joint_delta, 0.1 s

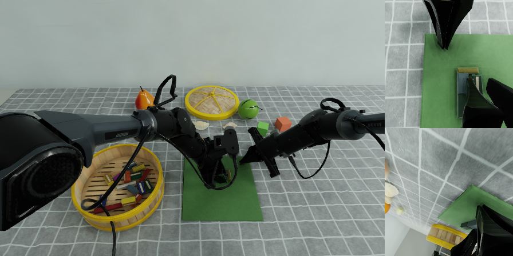R joints 6 117 -66 53 46 33, 381 -130 19, 10 60 -79, -89 -30 -34, 0. L joints -35 120 -84 -38 44 80, 329 -55 33, 0 -51 -86, -100 2 -1, 24. Camera 4 27 507, 73 -1 -68, -1 -100 0

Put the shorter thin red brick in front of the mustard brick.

L503477490535528437499
